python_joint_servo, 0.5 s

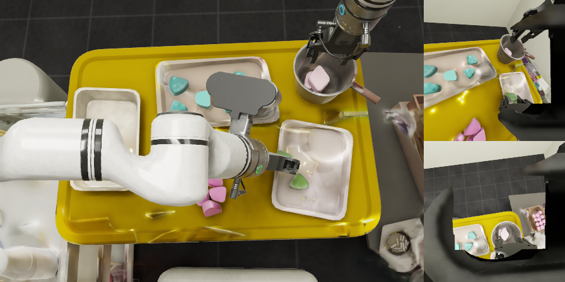R joints 82 92 -117 -29 -109 -87 208, 478 -161 105, 10 1 -99, -8 -100 -2, 44. L joints -76 -94 151 92 115 50 -254, 309 -79 47, 17 -43 -89, -35 -87 35, 31. Camera 164 4 700, 27 6 -96, 0 -100 -6
right.servo_j([1.431, 1.603, -2.050, -0.506, -1.908, -1.515, 3.624])
right.gripper.move(0.044)
left.servo_j([-1.322, -1.635, 2.630, 1.603, 2.001, 0.869, -4.437])
left.gripper.move(0.031)

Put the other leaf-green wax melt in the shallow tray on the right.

left.servo_j([-1.242, -1.745, 2.743, 1.712, 2.583, 0.851, -4.558])
left.gripper.move(0.000)
